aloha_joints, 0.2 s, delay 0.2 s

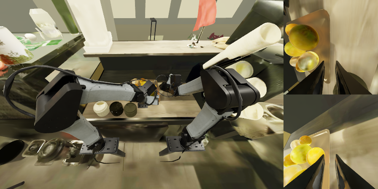R joints 5 98 40 23 -12 26, 427 -179 62, 78 27 -57, -3 -89 -46, 28. L joints -53 94 57 -27 -15 45, 263 -21 65, 47 -18 -87, -88 3 -48, 28. Camera -82 7 553, 65 -1 -76, -2 -100 0
[-0.917, 1.647, 0.998, -0.470, -0.266, 0.788, 0.29, 0.086, 1.705, 0.693, 0.398, -0.206, 0.456, 0.28]

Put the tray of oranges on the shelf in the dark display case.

[-0.907, 1.669, 0.987, -0.435, -0.263, 0.797, 0.27, 0.103, 1.731, 0.683, 0.438, -0.192, 0.466, 0.28]
